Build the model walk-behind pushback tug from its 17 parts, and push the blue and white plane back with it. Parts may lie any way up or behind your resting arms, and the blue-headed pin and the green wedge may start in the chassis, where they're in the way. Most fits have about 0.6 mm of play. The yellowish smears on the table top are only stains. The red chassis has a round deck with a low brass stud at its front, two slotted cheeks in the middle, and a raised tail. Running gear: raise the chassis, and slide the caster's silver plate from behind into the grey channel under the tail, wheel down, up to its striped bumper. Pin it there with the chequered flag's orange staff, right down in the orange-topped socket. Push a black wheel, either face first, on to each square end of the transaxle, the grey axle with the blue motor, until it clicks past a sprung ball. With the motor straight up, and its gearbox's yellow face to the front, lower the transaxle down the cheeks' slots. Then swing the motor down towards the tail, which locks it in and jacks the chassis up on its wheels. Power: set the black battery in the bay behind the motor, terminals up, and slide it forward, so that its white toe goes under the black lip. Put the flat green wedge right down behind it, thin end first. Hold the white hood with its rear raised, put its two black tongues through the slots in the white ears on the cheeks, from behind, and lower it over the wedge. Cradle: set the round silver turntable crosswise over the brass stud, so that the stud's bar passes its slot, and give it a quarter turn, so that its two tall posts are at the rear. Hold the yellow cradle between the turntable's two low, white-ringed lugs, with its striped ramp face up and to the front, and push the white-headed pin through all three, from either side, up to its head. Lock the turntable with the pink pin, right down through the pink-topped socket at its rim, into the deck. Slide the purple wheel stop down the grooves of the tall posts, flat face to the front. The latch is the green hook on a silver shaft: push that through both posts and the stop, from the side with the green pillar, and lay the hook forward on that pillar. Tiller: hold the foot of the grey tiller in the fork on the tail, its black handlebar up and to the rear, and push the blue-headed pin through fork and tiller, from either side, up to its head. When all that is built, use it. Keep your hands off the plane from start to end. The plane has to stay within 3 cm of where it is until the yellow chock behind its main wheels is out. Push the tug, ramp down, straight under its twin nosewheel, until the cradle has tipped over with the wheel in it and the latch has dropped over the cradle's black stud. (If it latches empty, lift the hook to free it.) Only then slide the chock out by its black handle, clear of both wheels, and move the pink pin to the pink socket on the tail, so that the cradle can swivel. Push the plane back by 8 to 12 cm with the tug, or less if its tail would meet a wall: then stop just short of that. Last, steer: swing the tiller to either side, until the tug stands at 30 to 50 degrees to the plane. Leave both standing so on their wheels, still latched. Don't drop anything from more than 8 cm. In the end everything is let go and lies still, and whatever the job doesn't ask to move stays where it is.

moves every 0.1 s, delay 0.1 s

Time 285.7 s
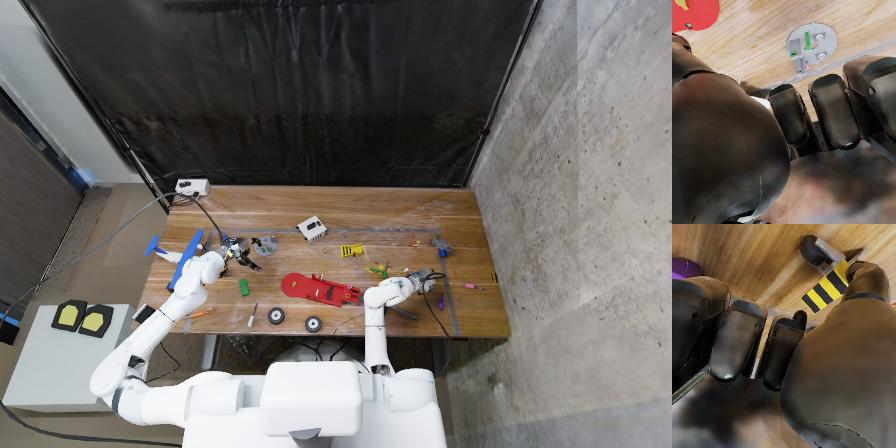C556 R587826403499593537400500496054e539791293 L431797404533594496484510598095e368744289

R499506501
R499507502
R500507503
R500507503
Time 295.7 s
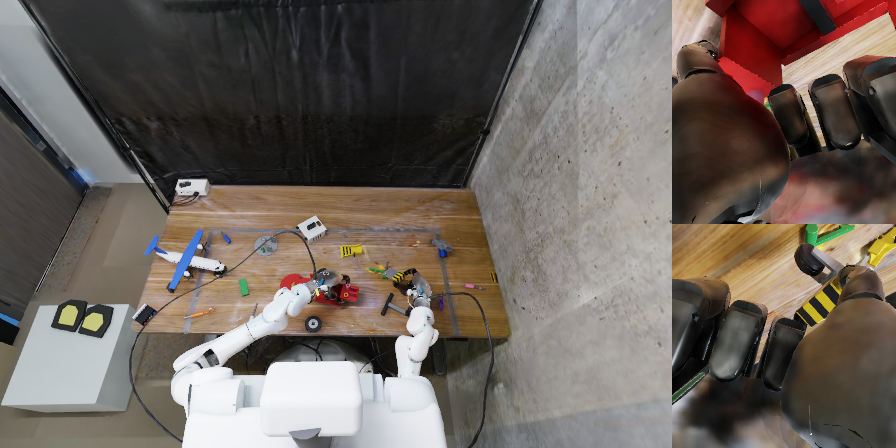C556 R565812392448572547424488436041e552790252 L513828385541590488524502597056e401779303

R490499484506486505490 L497478507500500493490
R489499485506485505490 L497478507501500493490
R488499486507485505490 L496478507501499493490
R488499487507486505490 L498484506501499496490
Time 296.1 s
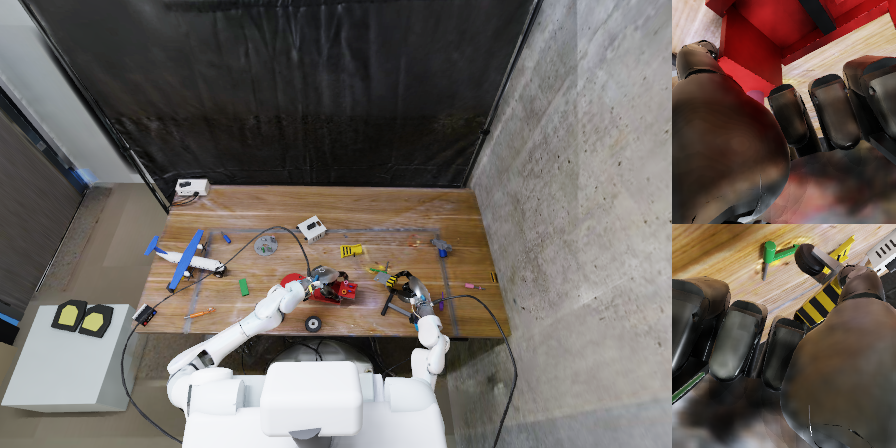C556 R558809387433562541442490419041e557788246 L511822385549586486524502597056e398778302

R488500487506486505490 L500489505
R487499488507485505490 L502491504
R487498489507485505490 L502491504
R487501491506487505490 L502491504
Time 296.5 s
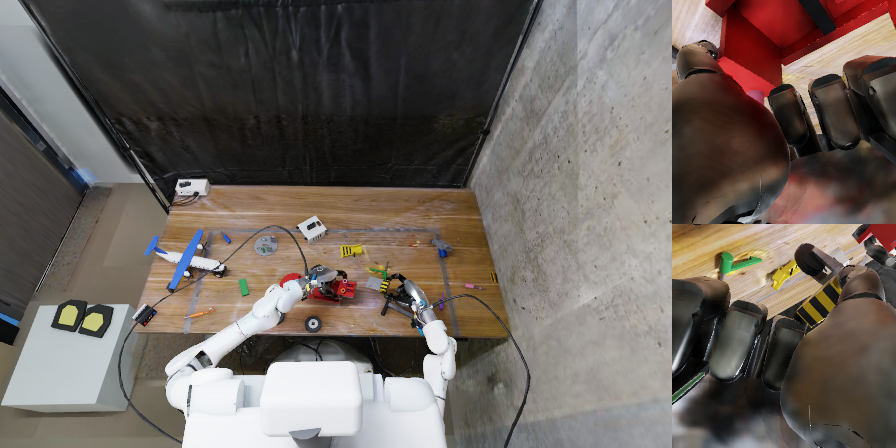C556 R551807381420552530462495408041e563786245 L510821386550585486524502597056e398778301

R488504494505489504490 L502492504
R490505497504492503490 L502494504
R493506501502496502490 L502495503
R495507503 L501496502
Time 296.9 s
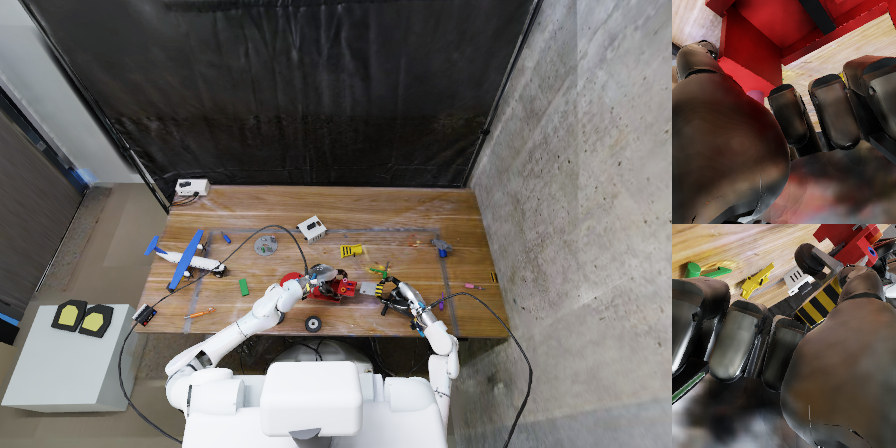C556 R546808378414546522475499403041e567787248 L511820386551585487524501597056e398777301

R496507502 L500498501
R497506502
R497506502
R497506502
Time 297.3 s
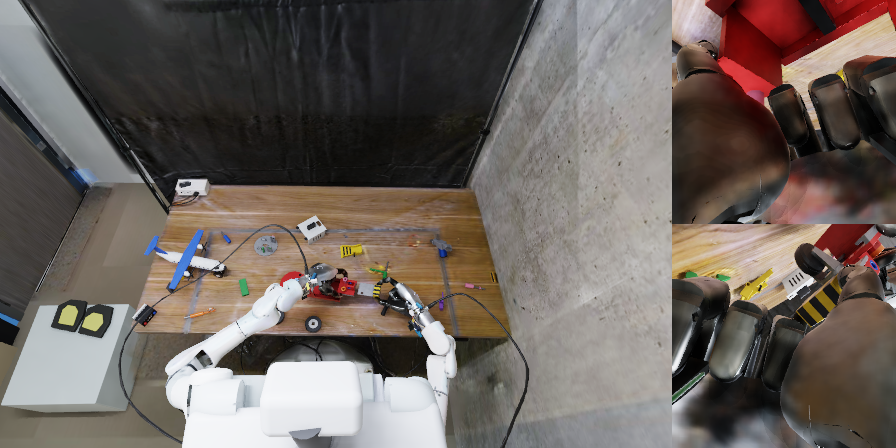C556 R544811379413545521476499403041e567787250 L511819387551585488524500597056e398777301

R496505502
R498503502
R499500502
R501499502
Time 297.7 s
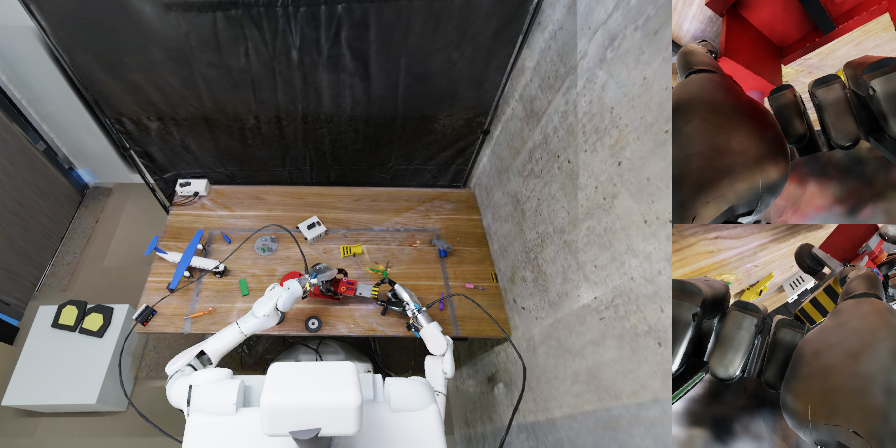C556 R543813379413545521476499403041e566788250 L511819387551585488524500597056e398777301

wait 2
R499502502
R498504502500501502490
R496504502
R494502502
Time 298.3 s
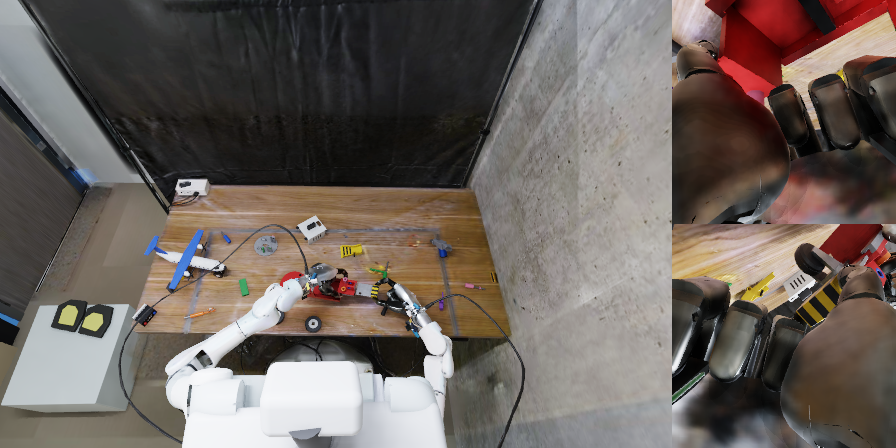C556 R543814379413544522475499403041e565788251 L511819387551585488524500597056e398777301

R495500502
R496500502
R496499502
R495499502
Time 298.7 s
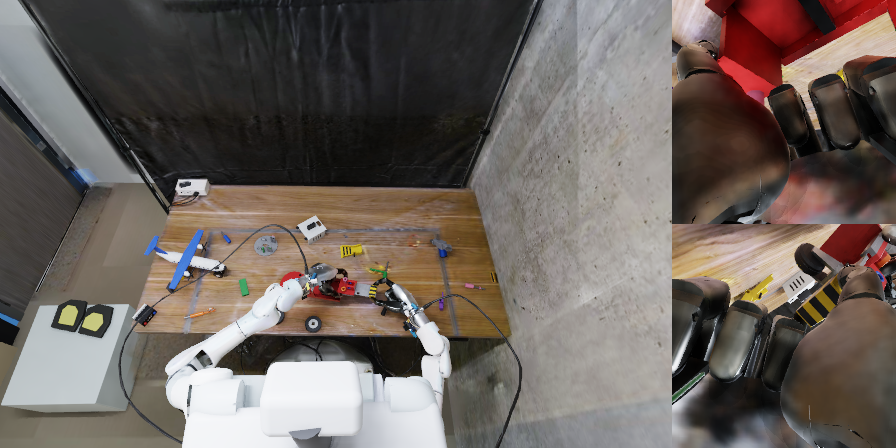C556 R541815380413544522475499403041e564788251 L511819387551585488524500597056e398777301

R494499502
R493500502
R494500502
R493501502
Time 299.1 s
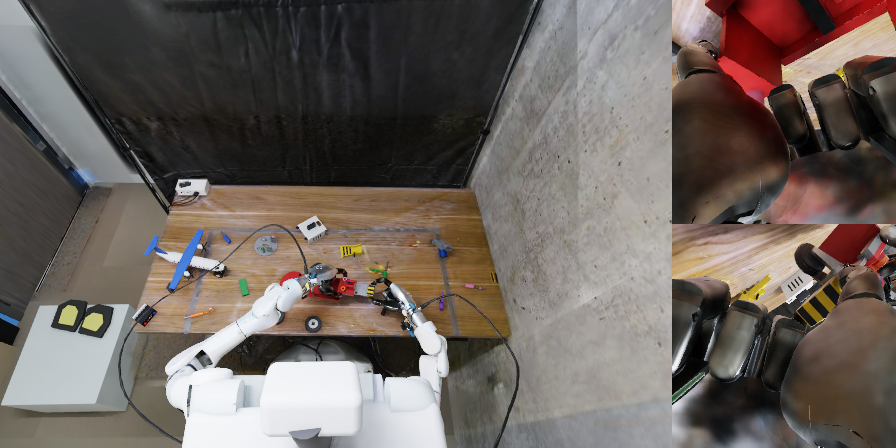C556 R539815380413544522475499403041e563788251 L510819387551585488523500597056e397777301

R492501502 L502500499
R500500500 L503499498
R500500500 L503499497
L503499497
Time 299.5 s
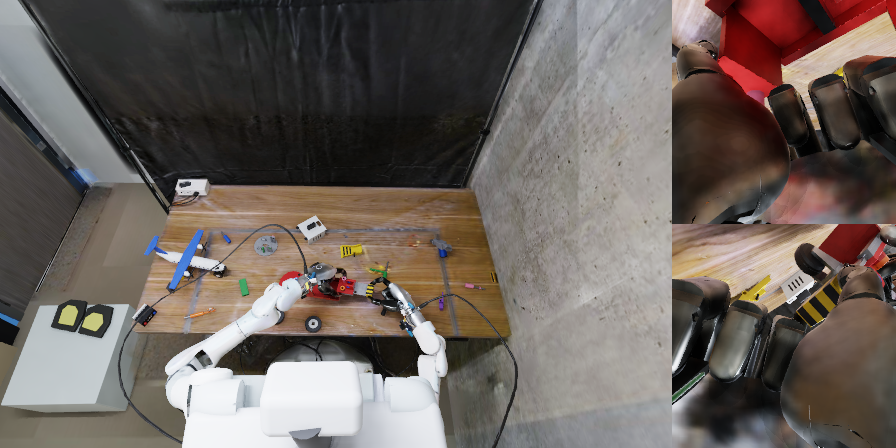C556 R539815381413544522475499403041e563789251 L510819387551585488523500597056e397777301

L502500498
R497501501
R494502502
R493502503
